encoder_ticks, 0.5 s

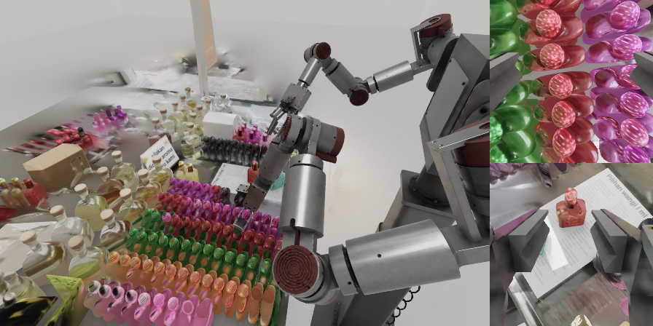R joints 151 -89 -86 -70 33 100 -37, 491 -45 200, 27 59 -76, 91 -42 0, 36. L joints 36 62 -42 -108 -47 107 -70, 441 337 129, 31 -3 -95, -1 -100 3, 82. Camera 229 789 715, 34 -72 -60, -91 -42 0
3764,1036,1064,1251,2418,3187,1630,36,2457,2748,1566,821,1514,3269,1251,82

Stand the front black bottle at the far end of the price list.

3764,1036,1064,1251,2418,3187,1630,38,2450,2863,1757,878,1786,3085,1251,82
